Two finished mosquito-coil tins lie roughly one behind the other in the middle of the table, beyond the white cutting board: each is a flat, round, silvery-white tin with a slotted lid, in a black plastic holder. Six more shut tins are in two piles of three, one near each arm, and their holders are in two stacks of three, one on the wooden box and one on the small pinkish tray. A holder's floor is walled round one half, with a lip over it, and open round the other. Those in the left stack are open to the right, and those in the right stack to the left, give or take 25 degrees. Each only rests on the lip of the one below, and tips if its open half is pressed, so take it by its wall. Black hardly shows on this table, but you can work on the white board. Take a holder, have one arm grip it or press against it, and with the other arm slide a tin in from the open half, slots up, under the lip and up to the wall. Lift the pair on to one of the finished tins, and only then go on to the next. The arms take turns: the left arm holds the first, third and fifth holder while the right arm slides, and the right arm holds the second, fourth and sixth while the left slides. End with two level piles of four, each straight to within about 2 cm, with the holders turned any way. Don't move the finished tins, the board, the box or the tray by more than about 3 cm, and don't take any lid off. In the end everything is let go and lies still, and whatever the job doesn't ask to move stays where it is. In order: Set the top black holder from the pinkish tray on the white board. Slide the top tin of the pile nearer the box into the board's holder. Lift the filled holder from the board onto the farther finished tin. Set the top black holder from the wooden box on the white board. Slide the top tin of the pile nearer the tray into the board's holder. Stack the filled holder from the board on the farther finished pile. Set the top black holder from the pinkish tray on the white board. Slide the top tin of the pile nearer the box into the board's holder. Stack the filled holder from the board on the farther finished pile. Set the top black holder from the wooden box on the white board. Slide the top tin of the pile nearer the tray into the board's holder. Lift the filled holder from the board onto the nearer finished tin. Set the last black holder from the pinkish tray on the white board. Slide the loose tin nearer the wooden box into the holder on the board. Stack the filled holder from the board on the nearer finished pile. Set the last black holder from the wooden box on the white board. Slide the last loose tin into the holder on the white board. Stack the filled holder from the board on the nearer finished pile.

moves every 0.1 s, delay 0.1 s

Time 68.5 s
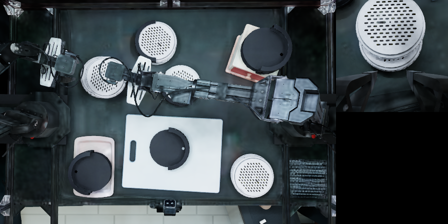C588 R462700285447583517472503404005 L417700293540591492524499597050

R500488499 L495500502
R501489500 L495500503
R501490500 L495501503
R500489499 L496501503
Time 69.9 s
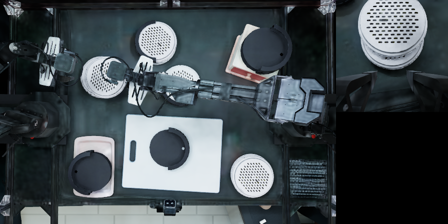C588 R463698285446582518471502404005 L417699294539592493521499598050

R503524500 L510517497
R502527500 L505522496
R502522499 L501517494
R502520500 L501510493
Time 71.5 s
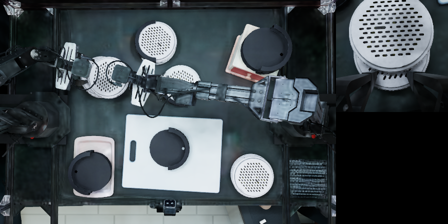C588 R463707284446583517472502404005 L426706292539592492522499598050

R494493501 L509497500
R493491501 L509496499
R492489501 L509496500
R491488502500500503500 L510496499
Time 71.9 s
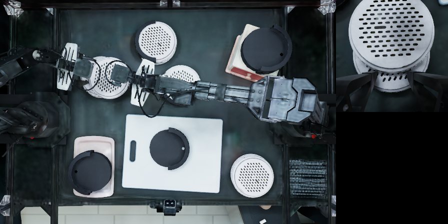C588 R464707284448584517472502404005 L426706291538592492521500598050

R491488502500501503500 L510495499
R491489502500501504500 L511495499
R491489502501500504500 L510495499
R492490503501501504500 L510496499
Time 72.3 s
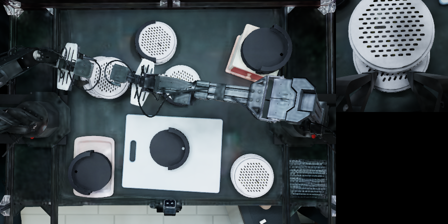C588 R464707284449584517472502404005 L426706291537592492521500598050

R491490501500500504500 L510496499
R491490502500501504500 L510496499
R491490501500500504500 L510496499
R491489502501500504500 L511495500
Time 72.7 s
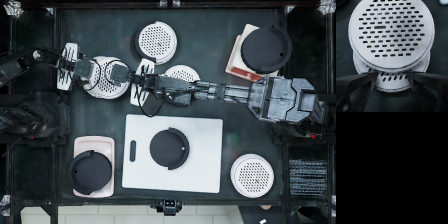C588 R464707284449584517472502404005 L426706291537592492521500598050

R491490503501501504500 L510496499
R491489502501501504500 L510496499
R491490501500501504500 L510496499
R491489501500500504500 L510496498
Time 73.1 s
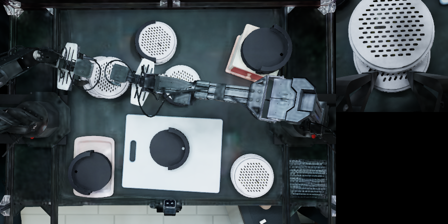C588 R464707285449584517471503404005 L426706292537592493521499598050

R491489501500500504500 L510495499
R493482499501500504500 L513490496
R495475497500500504500 L517485493
R501465489500499504500 L525477484500501497500
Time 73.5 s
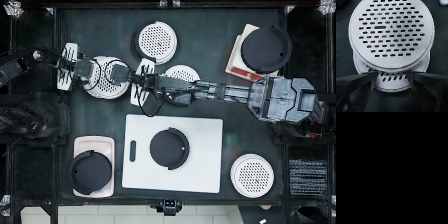C588 R464708284450585517471502404005 L427706291537593493520500598050

R506454482500498505500 L532471477501501497500
R511457472501497505500 L537475469501501497500
R514465468501496506500 L539482464502502496500
R508472474501497506500 L533487472502502495500
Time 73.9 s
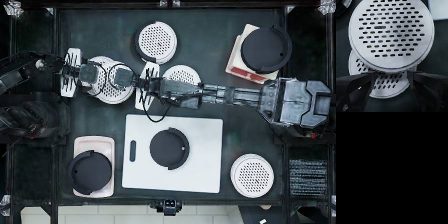C588 R470702279452586516473503404005 L432701284536593493516501599050

R507476475500498507500 L532489472502501495500
R509478473500498507500 L533491468501499495500
R506480476500497507500 L530492471501501495500
R505479473500497507500 L530491470501501495500
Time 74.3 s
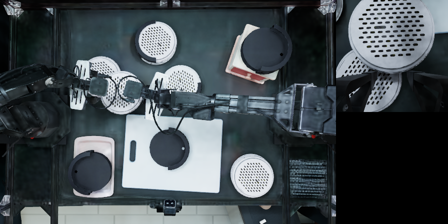C588 R477701270453587514477503403005 L439699275535593494514501599050

R507479472500497507500 L533490467501499495500
R505480476500498506500 L530491472502500494500
R507482474500497506500 L532489471503501494500
R509483474500498506500 L535488470502499493500
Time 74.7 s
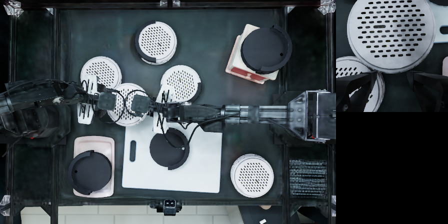C588 R483700261452587512480503402005 L445700264534594494511502599050

R508485477500498505500 L533488473502501494500
R507486474500497505500 L533487471502501493500
R508486472500497504500 L535487469502500493500
R506487476499498504500 L533487472502500493500
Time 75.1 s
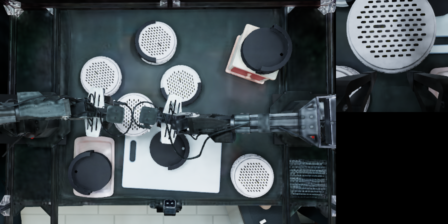C588 R488699252451587511483503402005 L450700254534594496508501600050

R506486473499497504500 L533487470502501493500
R508487472500497504500 L536485467501500492500
R506488476500498504500 L533486471501500492500
R506487473500497504500 L534485468501500491500
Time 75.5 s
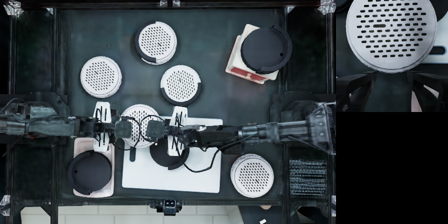C588 R493699242452587509486502401005 L455700244533594498505500600050

R507488472499498504500 L535485466501499492500
R505488476499498504500 L532485470500500492500
R503493477499498504500 L530489471500500492500
R502497481500498504500 L530493474500499492500
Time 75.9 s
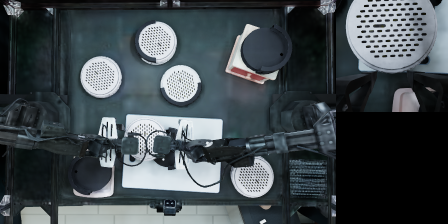C588 R498699232452587507489502401005 L460701233533594500503499600050

R500497483500498504500 L528493478500500492500
R497501488500498504500 L525497484499501492500
R495504493499499504500 L523499489499501492500
R494507495499499503500 L522499491499501492500
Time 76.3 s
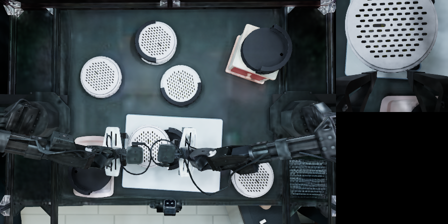C588 R500701226451587506491502400005 L463704227534594501501499600050

R494507496 L521498492499501493500
R494507498 L521496494499501493500
R493505499 L521494494499501492500
R493505499 L521493495499501492500
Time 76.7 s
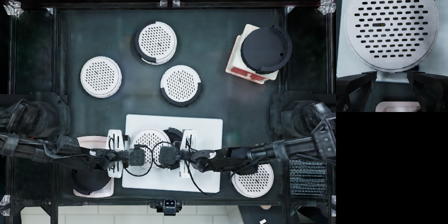C588 R501704225451587506492502400005 L463708225534594502500498600050

R492506501 L521493496499501492500
R492506501 L520495498498501492500
R492504502 L520492498498501492500
R491500503500500503500 L519489499498501492500
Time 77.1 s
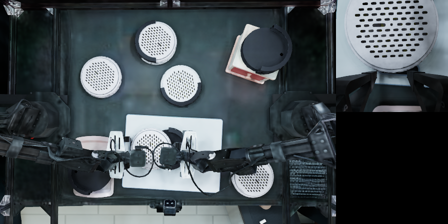C588 R501707224452587506492502400005 L464710224534594502500498600050

R491498503 L519488499498501493500
R491498504 L518488500499501493500
R490496504499500503500 L519487500498501493500
R491497504 L519487499498501492500
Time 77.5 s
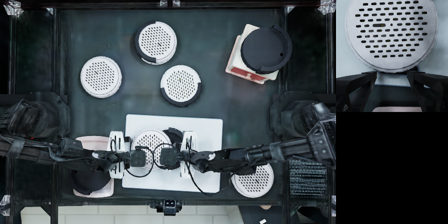C588 R502708224452587506493502400005 L464711223534594502500498600050

R491497504499501503500 L519487500498500493500
R490496505499501503500 L519487500498500493500
R491496505499500503500 L519487500499501492500
R490496505499500503500 L518487501499501493500
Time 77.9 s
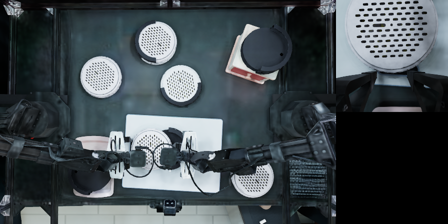C588 R502708223452587505493502400005 L464711223534594502501498600050

R491496505499501503500 L518487500498501493500
R490495505499501503500 L518488500498500493500
R490496506500501503500 L518487500498500493500
R490495506500501503500 L518487500498500493500
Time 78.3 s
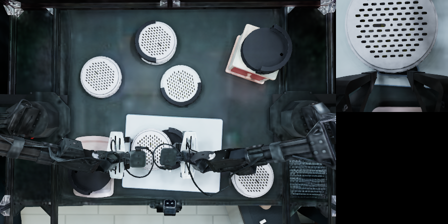C588 R502708223452587505493502400005 L464711223534594502501498600051

R493499506499501503500 L521491501498500493500
R496503506499501503500 L524495502498500493500
R498507506500501503500 L520496502498500493500
R498508505 L515496502499500493500
R502506502 L506496501499501493500
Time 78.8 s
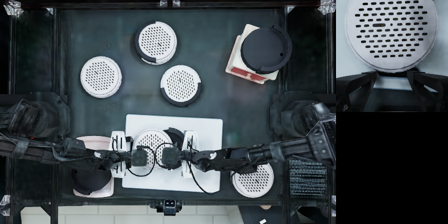C588 R503710224451587505493502400005 L465713223535594502500498600051

R506505501 L497498500499501494500
R506491500 L497497499499501495500
R509479500500499499500 L498497499499502496500
R518474499500497498500 L498497499500502496500
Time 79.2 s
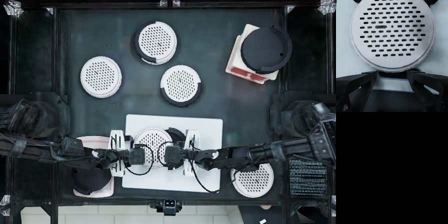C588 R504710224450586505493502400005 L465713224539592501499499600051

R528479499499496496500 L499498498500502496500
R537493498499494495500 L498499498500502497500
R542504497499493494500 L499498498500502497500
R531507496500495495500 L498498498500502497500
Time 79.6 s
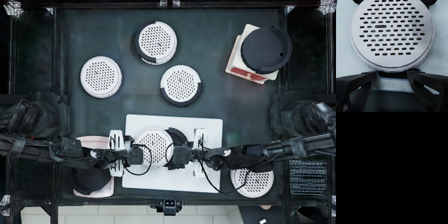C588 R513704225453588502498502400005 L465713224542591501499500600051

R520517497500497497500 L498498498501502498500
R516527497500497498500 L498497498
R507525498 L498497499
R500520498 L499498500
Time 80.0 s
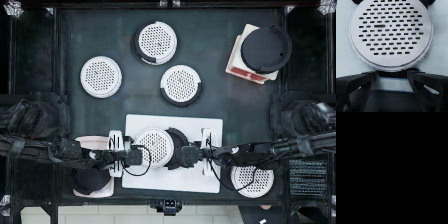C588 R519708224455589500502501400005 L465713224543590501500499600051

R491513499 L500499500
R485507499 L502499499
R486503500 L508500500
R491503502 L516499499
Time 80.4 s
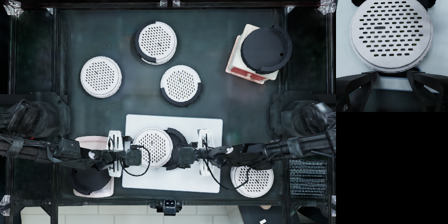C588 R516712223456590499504501400005 L465713224543590501500499600051

R494503502 L526499499
R496502501 L531498500
R496502502 L530498501
R497502502 L526497501
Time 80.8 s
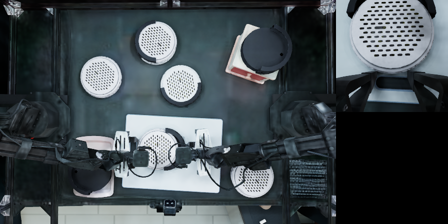C588 R515712223456590499503501400005 L471713223543590501502499600051

R497502502 L522496501
R497501502 L520495501
R497501501 L517495502
R496500501 L516496502
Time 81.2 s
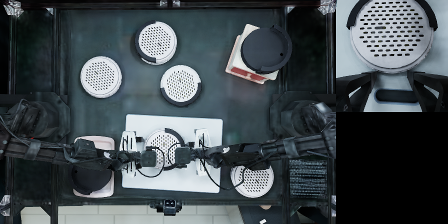C588 R514712223456590499503501400005 L476713223542591501501498600051

R496500501 L515495502
R494496502 L517492502
R493492502 L520489503499500497500
R493493502 L519490502499499497500
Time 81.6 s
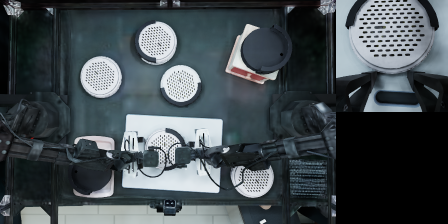C588 R515712224458591500504501400005 L476713223540591501501498600051

R491493502 L518491502499499496500
R490492502 L517491502499499496500
R490492502 L515492502499500496500
R490492502 L517490501498499496500
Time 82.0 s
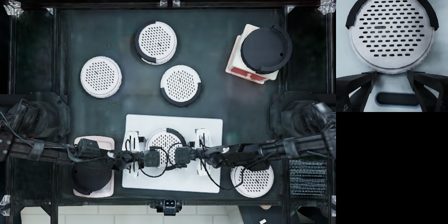C588 R516712224459591500504502400005 L477713223540592501501498600051

R490492502500501503500 L516492502499500496500
R490492502500501503500 L516491501499499496500
R490492501499501503500 L516491501499499496500
R490492501499501503500 L516491501499499496500
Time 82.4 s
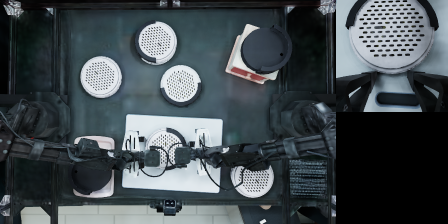C588 R516712224459591500504502400005 L477713223540592501501498600051

R490492501499501503500 L516491501499500496500
R489491502499501503500 L516489502499500495500
R487490504499501503500 L515486503499499496500
R485481512499500503500 L514476512499499496500
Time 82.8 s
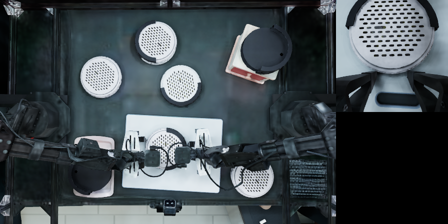C588 R516712224460592500503502400005 L477713223540592501501498600051

R484473521500501503500 L514464521498499495500
R484458536499502504500 L513450535498499494500
R483447546499502505500 L511443546498498494500
R482451550498503506500 L509451548498497495500
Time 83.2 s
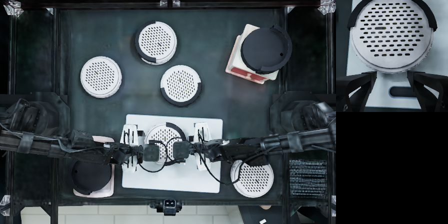C588 R515706231462592500506503400005 L476704231539592501503498600051

R483460547498504506500 L510461545498498495500
R484467542498503505500 L510468541499498494500
R485474528499502505500 L512475526499499494500
R485479528499502506500 L512480528499499494500
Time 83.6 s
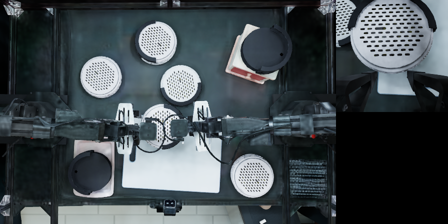C588 R514697247462592500504502400005 L475695246539592501502499600051

R485483533499501506500 L511484533499500494500
R484484538500502506500 L510485539499499494500
R483485541500502506500 L509487542499498495500
R482486541500502506500 L508489541500498495500
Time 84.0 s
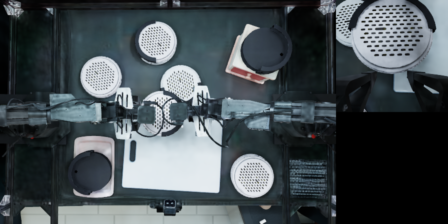C588 R513695258461592500504502400005 L474693257539592500502499600051

R482489537499501505500 L509490538500499495500
R483492537499501504500 L510489539500499495500
R483492537500501504500 L510489541500499495500
R484493535500501504500 L512489538500499495500
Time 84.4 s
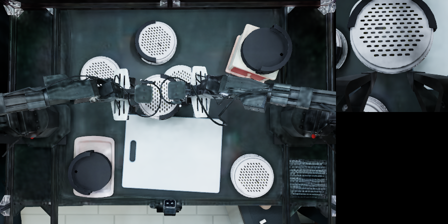C588 R511693272460592500503502400005 L472693271539592500501499600051

R484493535499501503500 L512490539500499495500
R483494536499500503500 L513490541500499495500
R483494534499501504500 L514490539500500495500
R482493534499501504500 L514489539500500495500
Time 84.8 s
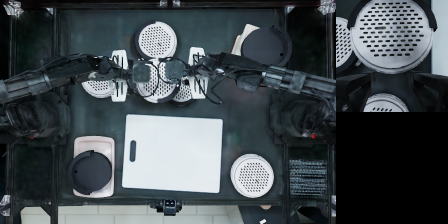C588 R510694286460592501503502400005 L471693285539592500501499600051

R481493534500500504500 L515488539500500495500
R481493531500500504500 L515489537500499495500
R480493531499500504500 L517488537501500494500
R479492529499500504500 L518487537501500494500
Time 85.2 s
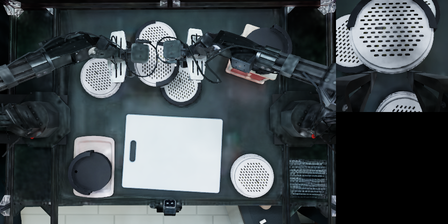C588 R508694300460592501502502400005 L469693299538592500500500600051

R478492526499500504500 L518488535501500494500
R480491514499499504500 L519486521501501494500
R479494507499499505500 L520490515500501493500
R479497504499499505500 L521492514501501493500
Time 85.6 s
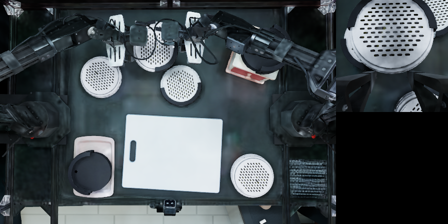C588 R507694311461592501501502400005 L468694310538592500499500600051

R478497505500499505500 L521493514501501493500
R478495503500498506500 L522492512501501493500
R478494500499498506500 L522491510501501493500
R479493494499499505500 L523490505501502494500
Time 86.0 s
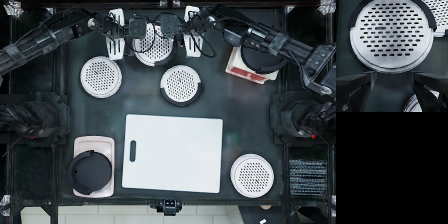C588 R507697317461592502501502400005 L468696315539592500499500600051

R478493493499499505500 L523490503502502494500
R478494492500498506500 L523491502502502494500
R478496492499498506500 L523492502501502493500
R478495493500498506500 L523493503501501493500
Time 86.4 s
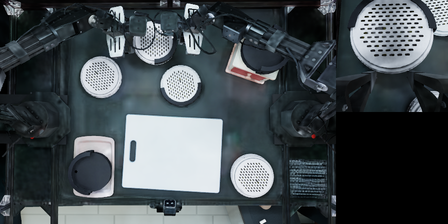C588 R507698319461592501501502400005 L468697317539592500499500600051

R477494492500499506500 L523492502502501493500
R478492491500499505500 L523490501502501494500
R478491489500499505500 L523488499501502494500
R478490487500498505500 L523488497501502494500
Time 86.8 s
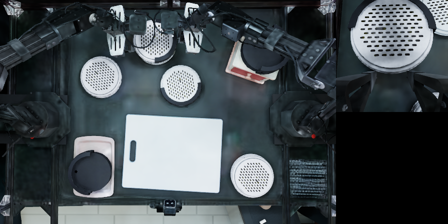C588 R507700320460592501501502400005 L468698319540592500499500600051

R477489486500498506500 L523487497501502494500
R477489487500498505500 L523487497501501494500
R478489487500498505500 L523487496501501494500
R477489486500498506500 L523487497501501494500
R478489486500498506500 L523487496502502494500
R478489486500498505500 L523487496502502494500
R477493489500498506500 L523491498501502494500
R476497491500498506500 L523495501501502494500
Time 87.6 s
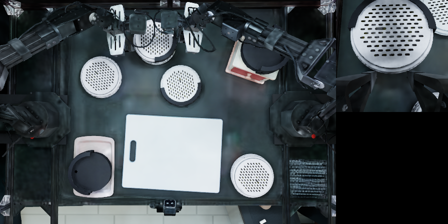C588 R507700321460592501501502400005 L468698319540592500499500600051

R482500494500498505500 L517499503501501495500
R487501495500498503500 L512498503502501496500
R499501496499498503500 L501498503502501496500
R511504499499499504500 L489501503501501496500
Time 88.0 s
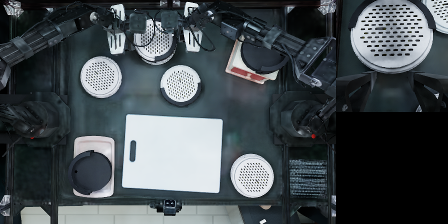C588 R507702322460591501502502400005 L467700320540592500500500600051

R514503491 L489491500500500497500
R515498488 L492480501500498498500
R516494478 L493471492501496499500
R519494469 L491467483501495500500
